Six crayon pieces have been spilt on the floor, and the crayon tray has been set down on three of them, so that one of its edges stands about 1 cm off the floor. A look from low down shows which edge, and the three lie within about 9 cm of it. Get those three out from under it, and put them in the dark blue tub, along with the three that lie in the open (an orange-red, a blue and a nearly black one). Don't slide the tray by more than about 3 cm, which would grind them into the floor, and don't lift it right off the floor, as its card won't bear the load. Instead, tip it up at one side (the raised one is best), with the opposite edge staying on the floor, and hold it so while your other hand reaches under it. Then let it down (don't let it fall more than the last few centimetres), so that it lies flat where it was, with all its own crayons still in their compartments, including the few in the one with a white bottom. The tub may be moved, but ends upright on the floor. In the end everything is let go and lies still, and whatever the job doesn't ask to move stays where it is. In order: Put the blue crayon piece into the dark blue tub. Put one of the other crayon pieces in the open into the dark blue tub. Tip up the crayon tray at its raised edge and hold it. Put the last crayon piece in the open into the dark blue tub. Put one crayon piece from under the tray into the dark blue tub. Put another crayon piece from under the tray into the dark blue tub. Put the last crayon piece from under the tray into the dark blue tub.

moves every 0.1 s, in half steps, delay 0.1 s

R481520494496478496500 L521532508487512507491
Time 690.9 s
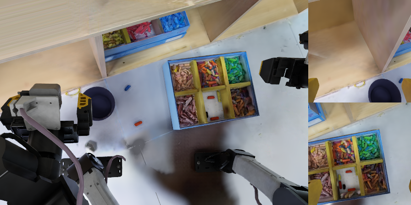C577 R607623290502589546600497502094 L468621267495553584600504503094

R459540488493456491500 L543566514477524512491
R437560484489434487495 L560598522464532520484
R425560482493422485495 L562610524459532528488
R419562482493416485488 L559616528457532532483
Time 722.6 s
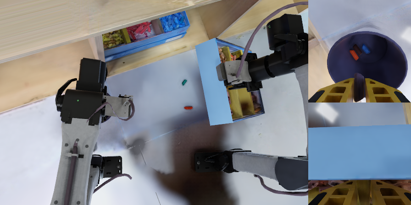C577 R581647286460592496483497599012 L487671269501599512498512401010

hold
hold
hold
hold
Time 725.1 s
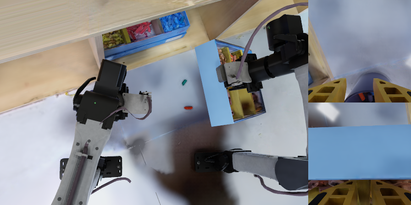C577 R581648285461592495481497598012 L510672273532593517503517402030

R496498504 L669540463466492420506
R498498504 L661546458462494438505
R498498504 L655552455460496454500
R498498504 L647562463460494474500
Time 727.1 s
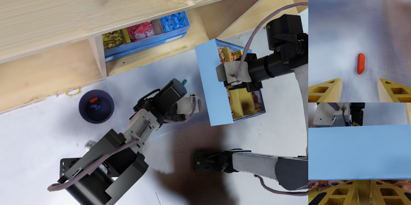C577 R581648285461592496482497598012 L563692270570571507512499401040

L514516499
L526530501
L530536501
L528534505502500500500
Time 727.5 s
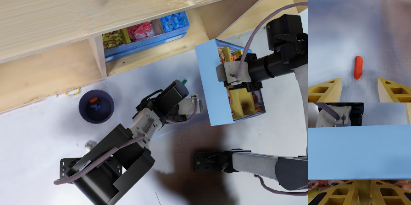C577 R581648285461592496482497598012 L566695269570571506510498401040

L521524506
L517518508
L510516505
L502518502
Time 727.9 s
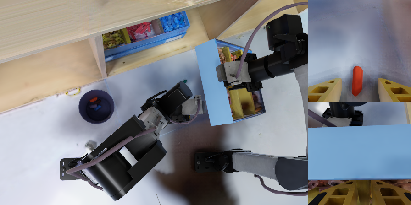C577 R581648285461592496482497598012 L570699270571570506509499400040

L496520500500500502460
L492522499498500504460
L490516495498500504486
L488510495497498506490
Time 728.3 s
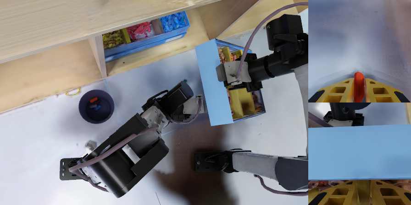C577 R581648285461592496482497598012 L571699271572569507509500400010

L470498495497498506490
L450484497498498504490
L412454497
L381430500
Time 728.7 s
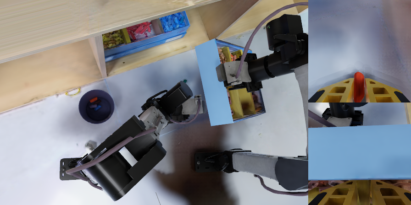C577 R581648285461592496482497598012 L567698270569572505510497401010

L371408503505494511490
L373406499506490523490
L375408503506482537490
L377404524513474546490
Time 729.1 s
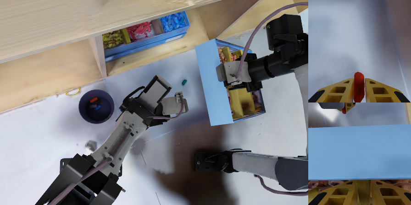C577 R581648285461592496482497598012 L544687266557582502519489402010

L370410531515470554490
L358420532514466562490
L346442533512466564490
L338456532512466562490
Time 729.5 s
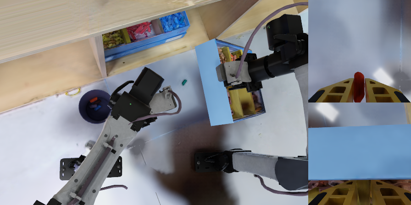C577 R581648285461592496482497598012 L522673266529596505536494407010

L332480527513476548490
L331494523513486533490
L358506514510498523490
L388522497504508519490
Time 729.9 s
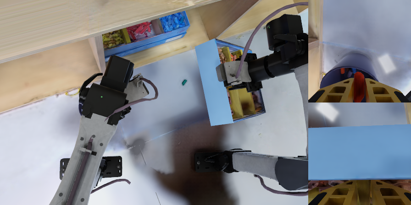C577 R581648285461592496482497598012 L497668271506599513553508415010

L435526485499512512490
L467518487499512508490
L485510490502510504490
L489508493
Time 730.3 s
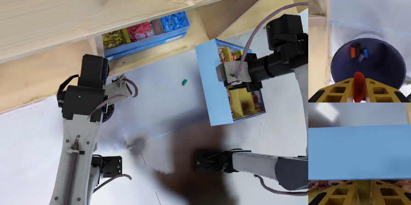C577 R581648285461592496482497598012 L487670270501599512550509414010

L489508493
L489508493
L490506495
L494504497
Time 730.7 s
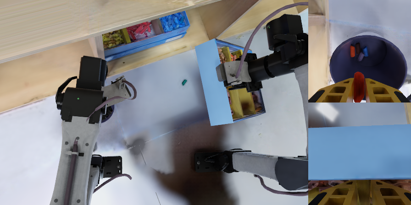C577 R581648285461592496482497598012 L486671270501599512548510413010

L498502498
hold
hold
hold
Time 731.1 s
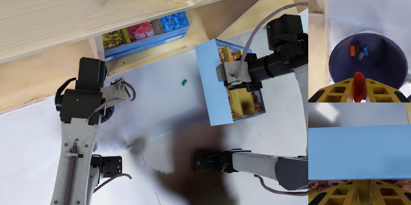C577 R581648285461592496482497598012 L486671269501599512548510413010

hold
L498528500
L498556500
L497584494
L499596492
L499580490492500501490
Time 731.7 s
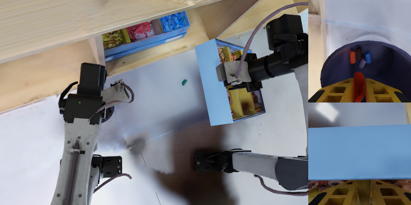C577 R581648285461592496482497598012 L485681271501599516548514413010

L499560488490500501490
L499534494494500499514
L500522496494500499509
L501512494496500500506
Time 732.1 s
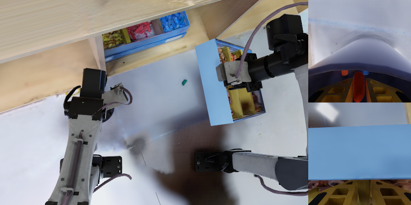C577 R581648285461592496482497598012 L485690270500599514548512413016

L500506496
L500488496
L500470498
L506428497
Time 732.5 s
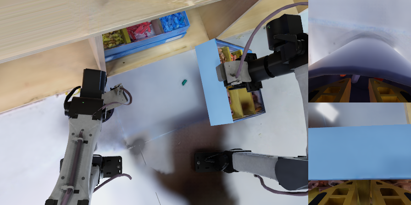C577 R581648285461592496482497598012 L485690269500599512548511413019

L510390503
L535378514513498493500
L556386518515496487500
L584422521521488468506
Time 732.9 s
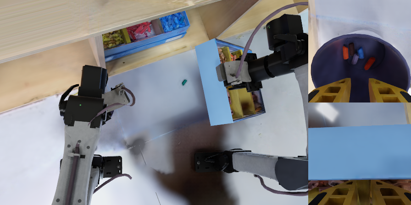C577 R581648285461592496483497598012 L487676267500599512547510413019

L602450526530480447506
L626484527531476431508
L641514518524478424505
L650540509514480423508
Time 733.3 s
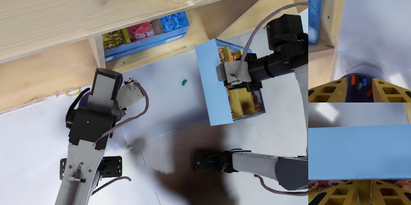C577 R581648286461592496483497598012 L502668275521591536555519419028

L648546507510478425506
L642550504505478426508
L634556506503476430505
L624572509488480457500
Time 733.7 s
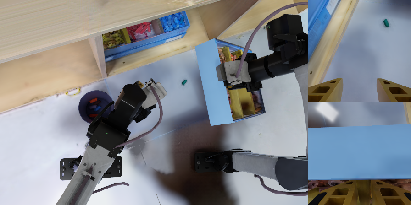C577 R581648286461592496483497598012 L529672281553564556565511425038

L611588513478482482500
L608584527480484496500
L614564542490486497500
L599538552496488496500
